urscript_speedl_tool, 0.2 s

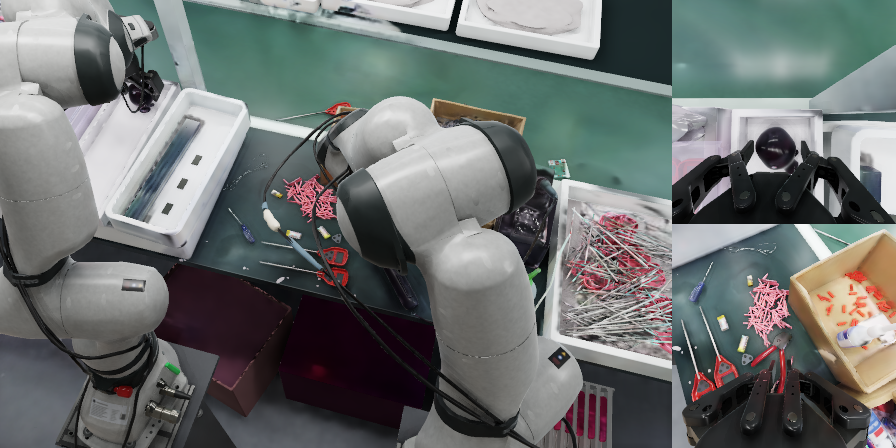R 64 1104 716, -26 94 23, 66 0 75, 22. L -466 1036 1004, 5 98 19, 96 0 -28, 78. Camera 1151, 0 85 52, 100 0 0

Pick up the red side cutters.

speedl(in_tool([-0.018, -0.002, 0.041, 0.00, 0.00, 0.00]), a=5) # right
rq_move(191) # right
speedl(in_tool([0.001, 0.000, -0.002, 0.00, 0.00, 0.00]), a=5) # left
rq_move(33) # left
